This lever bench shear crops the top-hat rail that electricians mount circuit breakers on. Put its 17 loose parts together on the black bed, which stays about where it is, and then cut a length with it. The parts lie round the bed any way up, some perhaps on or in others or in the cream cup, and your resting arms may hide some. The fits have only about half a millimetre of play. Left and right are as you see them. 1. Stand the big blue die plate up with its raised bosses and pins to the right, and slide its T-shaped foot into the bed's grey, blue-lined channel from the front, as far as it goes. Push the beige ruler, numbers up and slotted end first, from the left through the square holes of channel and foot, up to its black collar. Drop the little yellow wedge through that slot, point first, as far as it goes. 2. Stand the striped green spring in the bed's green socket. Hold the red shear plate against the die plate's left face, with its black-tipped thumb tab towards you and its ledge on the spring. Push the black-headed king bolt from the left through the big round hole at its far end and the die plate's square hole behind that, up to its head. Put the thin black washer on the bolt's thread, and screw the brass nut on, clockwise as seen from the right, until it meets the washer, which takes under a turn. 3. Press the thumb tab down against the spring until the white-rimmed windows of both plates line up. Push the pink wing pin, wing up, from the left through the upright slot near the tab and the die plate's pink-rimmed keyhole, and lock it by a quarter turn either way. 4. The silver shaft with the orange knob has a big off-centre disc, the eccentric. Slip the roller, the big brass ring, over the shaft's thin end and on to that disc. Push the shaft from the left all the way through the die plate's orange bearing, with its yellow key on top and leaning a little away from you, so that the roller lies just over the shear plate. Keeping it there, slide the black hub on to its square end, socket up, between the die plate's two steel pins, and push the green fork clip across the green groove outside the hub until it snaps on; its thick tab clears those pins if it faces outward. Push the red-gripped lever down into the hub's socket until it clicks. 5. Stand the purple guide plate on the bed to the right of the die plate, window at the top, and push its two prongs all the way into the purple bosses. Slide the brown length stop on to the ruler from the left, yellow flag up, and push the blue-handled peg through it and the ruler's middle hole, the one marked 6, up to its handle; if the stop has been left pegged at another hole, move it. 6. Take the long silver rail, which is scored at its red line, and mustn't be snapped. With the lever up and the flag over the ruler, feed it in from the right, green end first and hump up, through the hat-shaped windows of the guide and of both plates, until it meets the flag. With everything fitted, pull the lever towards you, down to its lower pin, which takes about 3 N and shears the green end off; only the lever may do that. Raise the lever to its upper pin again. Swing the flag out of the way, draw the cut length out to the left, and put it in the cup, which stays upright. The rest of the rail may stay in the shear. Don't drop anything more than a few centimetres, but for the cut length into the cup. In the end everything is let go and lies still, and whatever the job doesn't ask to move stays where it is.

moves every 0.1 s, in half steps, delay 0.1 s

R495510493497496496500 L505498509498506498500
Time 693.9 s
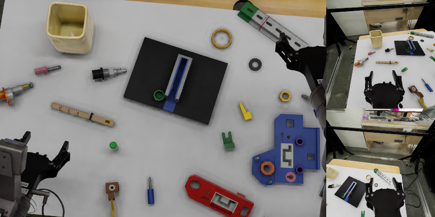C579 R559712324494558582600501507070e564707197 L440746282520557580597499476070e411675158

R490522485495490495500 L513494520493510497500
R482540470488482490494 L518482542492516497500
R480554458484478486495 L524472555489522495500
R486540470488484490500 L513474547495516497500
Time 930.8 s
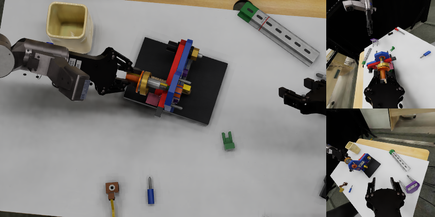C579 R558731305450570550586534538055e621654203 L486740311590543493472545415018e388677253

L513498494
L515498492
L513500494
L513500494
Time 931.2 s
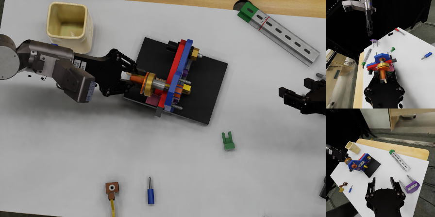C579 R558731305450570550586534538055e621654203 L488740311590544493472545415018e388677253

L515500494
L513498494
L511498494
L509500495
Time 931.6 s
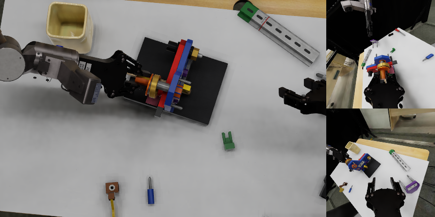C579 R558731305450571550586534538055e621654203 L490740310590544493472545415018e389678253

L511498494
L513498494
L515498494
L517498493
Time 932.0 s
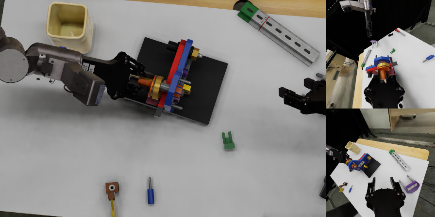C579 R558731305450571550586534538055e621654203 L492740309590544493472545415018e389678253

L515498494
L515498494
L515498494
L514498496
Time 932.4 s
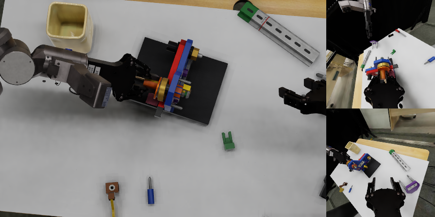C579 R558731305450571550586534538055e621654203 L495740308590544493472545415018e390679253

L510498497
L510498497
L510498497
L508498497
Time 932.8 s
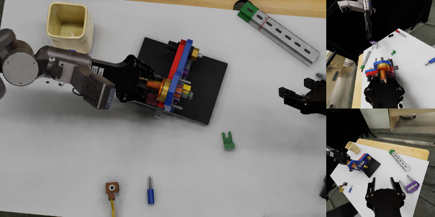C579 R558731305450571550586534538055e621654203 L496740308590544493472545415018e390679253

L508498497
L500500500
hold
hold
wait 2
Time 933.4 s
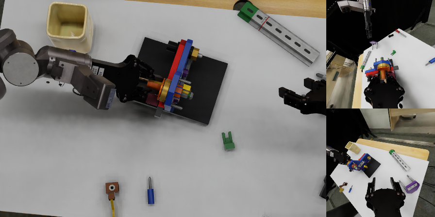C579 R558731305450571550586534538055e621654203 L496740308590544493472545415018e390679253

R502500500499492496500 L502500498508500499490
R502500498499484492500 L502498498518500495490
R503500495500476486500 L502498498519500493490
R507502489501470482500 L502498498519500493490
R512504484501468482500 L502500498512500496490
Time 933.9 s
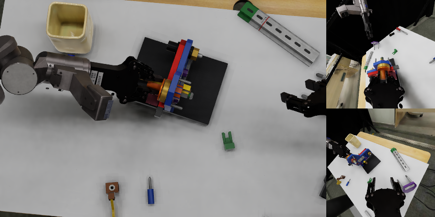C579 R559732303450576541581525552055e621654204 L496740308591541499473557423018e389680251

R515506478501468482500
R520510473499468482500
R525512466499468482500
R531516463499468482500
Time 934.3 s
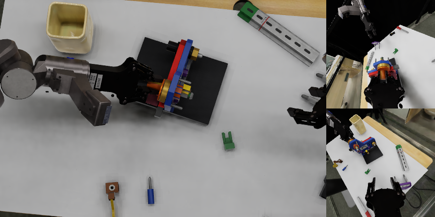C579 R563735296452583529569514571055e621652205 L496740308592540500474558423018e389680250

R533518459499466482500
R532518457499468482495
R534520455499468480495
R533522451499466480495
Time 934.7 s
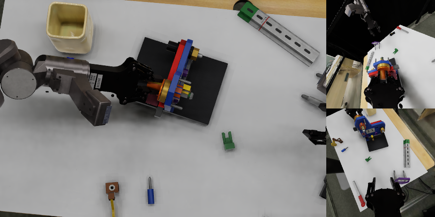C579 R571739287459590518550506586052e622649204 L496740308592540500474558423018e389680250

R531522451499466482500
R533524451499468482500
R533528449499468482500
R531530449499466480500
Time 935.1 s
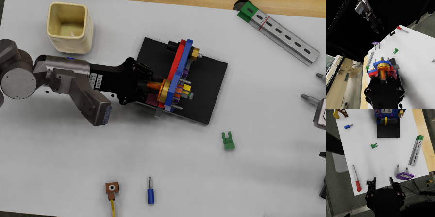C579 R578744278469595510528499596050e622646203 L496740308592540500474558423018e389680250

R529530451497468480500
R524528454497468482500
R522530458499466482500
R519532463497466482500
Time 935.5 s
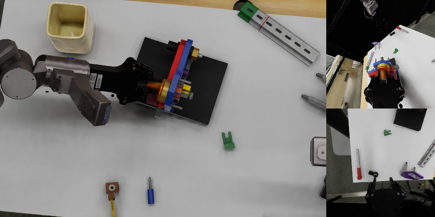C579 R585750269482598504503496600050e622644202 L496740308592540500474558423018e389680250

R516530467497470482500
R503518481499482490500
R500518484499482492500
R504522487500476488500
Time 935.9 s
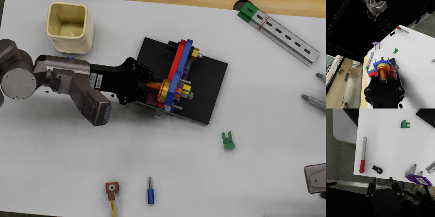C579 R588755265493600502485497599050e622646202 L496740308592540500474558423018e389680250

R500520486499480490500
R495518493497488494500
R495516497497494496500
R496516499500494498500
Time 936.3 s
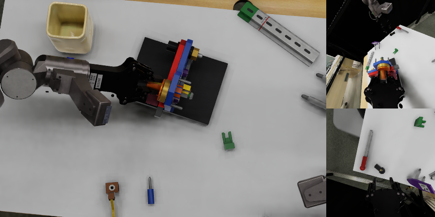C579 R589759264498600500474499597050e622649203 L496740308592540500474558423018e389680250

R498514498
R497516496500496498500
R498516498500494498500
R495510497
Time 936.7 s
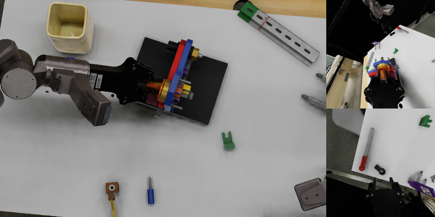C579 R589761263500600501470499595050e621650204 L496740308592540500474558423018e389680250

R498504498
hold
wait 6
R498514500
R498524500
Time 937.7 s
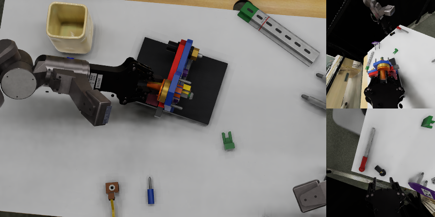C579 R589763264500600501470499595050e621652204 L496740308592540500474558423018e389680250

R498526498
R500516498
R500514498
R500514500
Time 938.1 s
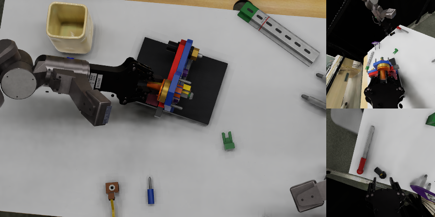C579 R588767263500600501470499595050e620655205 L496740308592540500474558423018e389680250

R498516498
R498516498
R500516498
R500512500
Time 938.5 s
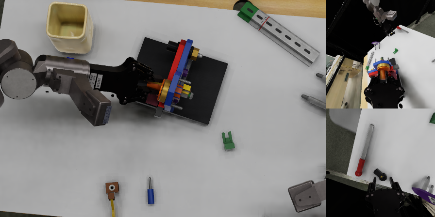C579 R588770263500600501470499595050e620656205 L496740308592540500474558423018e389680250

R500506500500500500460
R500502500500500500460
R500502498500500500463
R500502498500500500473
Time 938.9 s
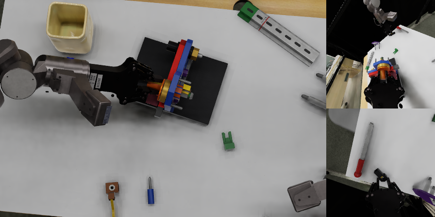C579 R588771263500600501470499595028e620657205 L496740308592540500474558423018e389680250

R500500500500500500473
R500500500500500500473
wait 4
R500490498
R500480498
R500468500498504502490
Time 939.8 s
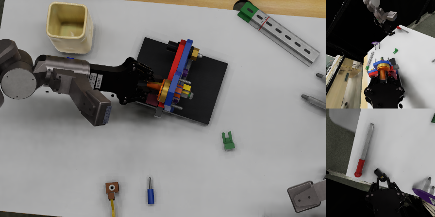C579 R588769263500600500470500595028e620656205 L496740308592540500474558423018e389680250

R503458504497506505490
R499460508494512515490
R493468509489518524490
R492474515487522524490
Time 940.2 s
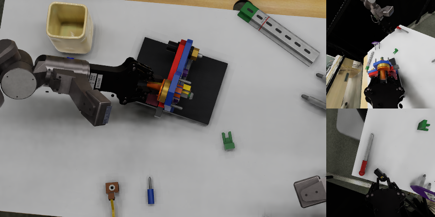C579 R586762262488599494477503597028e621653205 L496740308592540500474558423018e389680250

R487474520488522526490
R475474522490522528490
R471476524490522526490
R463478525488520526490
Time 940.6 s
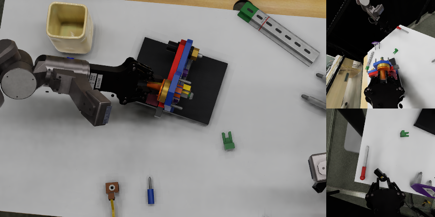C579 R580757265467594489492509599028e620655206 L496740308592540500474558423018e389680250

R460478530488522528490
R454478533488522528490
R452478533488520526490
R444478534488522528490
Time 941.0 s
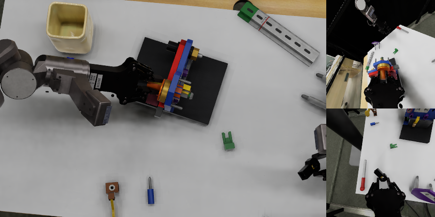C579 R571753271447584486505519598028e618660210 L496740308592540500474558423018e389680250

R442480535488522528490
R442482535488520528490
R441480537488522528490e488520526
R439482537488522528490e488518526
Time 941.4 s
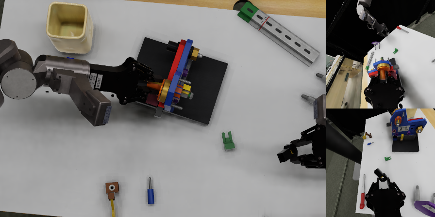C579 R558749277429569489515531594028e615667214 L496740308592540500474558423018e389680250

R440484535488520526490
R436486533488520526490
R436486533488522528490
R438488533486522528490
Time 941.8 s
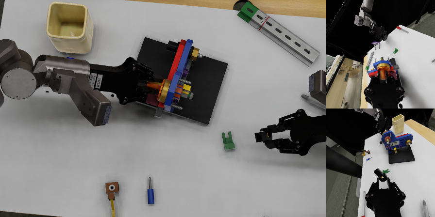C579 R545746284415553495522542588028e611672217 L496740308592540500474558423018e389680250

R440490531486520528490
R440488531486520528490
R441490529486522528490
R445490528486522528490e477526507
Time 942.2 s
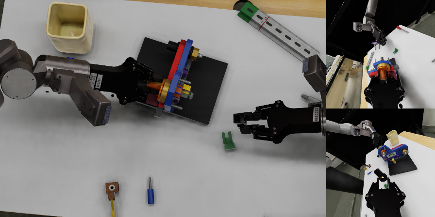C579 R533743291406534505525556579028e606679219 L496740308592540500474558423018e389680250

R447492524486522528490e477526505
R452496521488520528490
R456496516488518526490
R473498512492512515490
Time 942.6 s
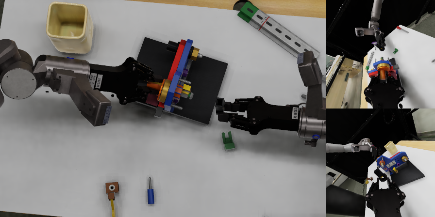C579 R523742296403516517523568570028e601685219 L496740308592540500474558423018e389680250

R479496511492512515490
R480496513491514520490
R479498507491514520490
R488498504495508511490
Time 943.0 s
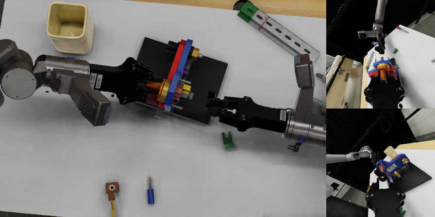C579 R518741298403506525521575563028e597689218 L496740308592540500474558423018e389680250

R491500505499504504490
R489496510499504504490
R487496508497504507490
R487496506497504507490
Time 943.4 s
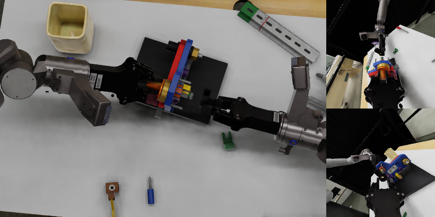C579 R516741299404503527520576562028e595691218 L496740308592540500474558423018e389680250

R487498506497506507490
R491498505499504506490
R496498503
R501496504e505494505
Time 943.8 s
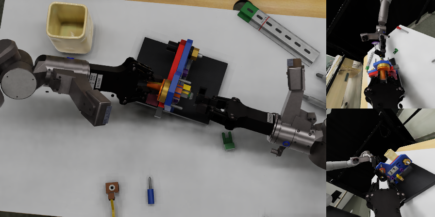C579 R514742299404501529519578560028e594692218 L496740308592540500474558423018e389680250

R503494504
R502498502
R502498502
R502498502
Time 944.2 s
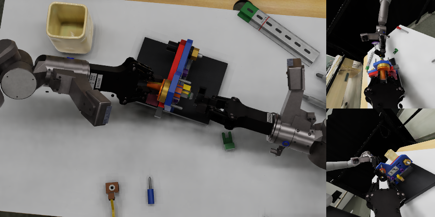C579 R514741299404500529519578560028e594692218 L496740308592540500474558423018e389680250

R503498504
R502498502
R502496502
R502496502
R502498502
hold
R502498502
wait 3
R496500503504500499490
R493502505510500497490
R492502501506500497490
R496500501
hold
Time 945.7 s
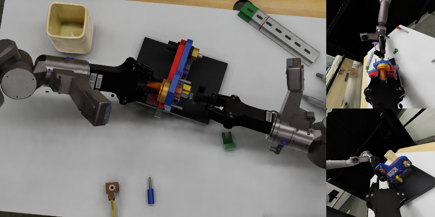C579 R513741300405500530520575563028e594692219 L496740308592540500474558423018e389680250

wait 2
R496500499
R492500501
R492500501
R490500501
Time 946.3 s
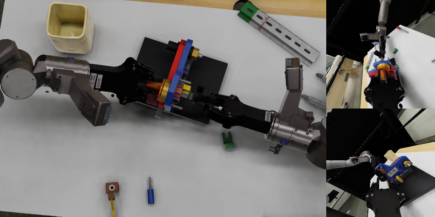C579 R513741300405500530520575563028e594692219 L496740308592540500474558423018e389680250

R490500501
R488500502
R486498504
R485498506
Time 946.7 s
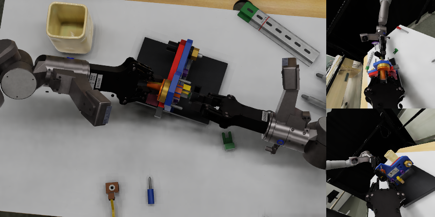C579 R511742300405500530520575563028e593693219 L496740308592540500474558423018e389680250

R485498506
R485500506
R487500506
R491500505
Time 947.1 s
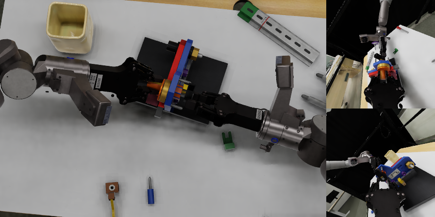C579 R508741301405500530520575563028e592693220 L496740308592540500474558423018e389680250

R492500503
R492500503
R490500503
R491500505
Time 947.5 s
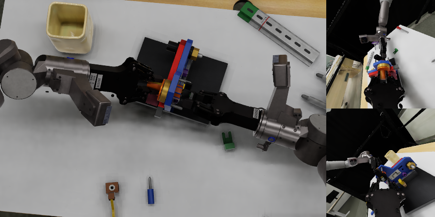C579 R507741302405500530520575563028e591694220 L496740308592540500474558423018e389680250

R494500503
R500500500
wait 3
R500500500500500500514
R500500500500500500511
R500500500500500500509
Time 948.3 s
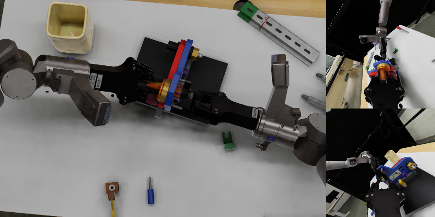C579 R507741302405500530520575563036e591694220 L496740308592540500474558423018e389680250

hold
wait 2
R510500497
R519500493
R535500491
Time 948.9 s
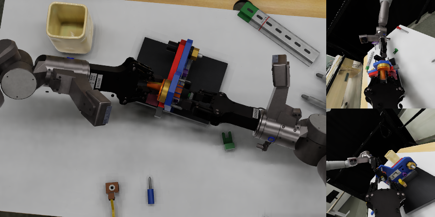C579 R509742301404500530520575563037e592693220 L496740308592540500474558423018e389680250

R543500488
R535502491511490492500
R521502493520478485500
R516498500524474482500
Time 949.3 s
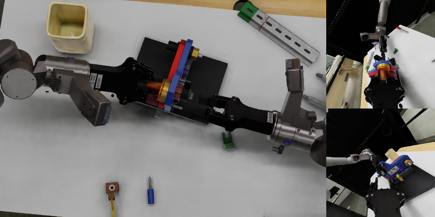C579 R515742298402503522518570569037e594691221 L496740308592540500474558423018e389680250

R516498500526474484500
R514500496526476484500
R512500496524476484500
R511500494524474484500
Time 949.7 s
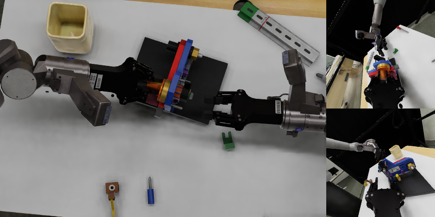C579 R518742296401512505511554583037e594688228 L496740308592540500474558423018e389680250

R512502496526474484500
R509500495526474486500
R511502494526474486500e506472540
R511502492526474486500e510460545
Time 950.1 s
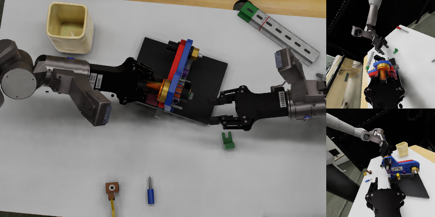C579 R520743294403523489499537593037e595684235 L496740308592540500474558423018e389680250

R515504490524472484500
R515504492524474486500
R513504492526472486500
R513506490526472486500
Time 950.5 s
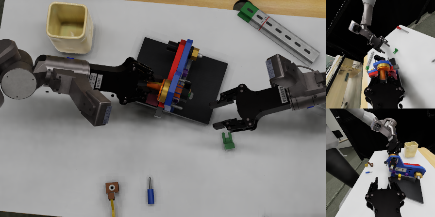C579 R522745292410536477483520596037e596677242 L496740308592540500474558423018e389680250

R511504490526472486500
R510504488526474486500
R509504491527474488500
R511504490525472488500e507466523
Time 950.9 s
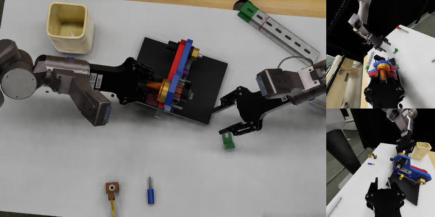C579 R525746289420550468465504594037e597672245 L496740308592540500474558423018e389680250

R509504491525472488500e508460525
R513506490526472486500
R511506490524472486500
R508504489525472488500
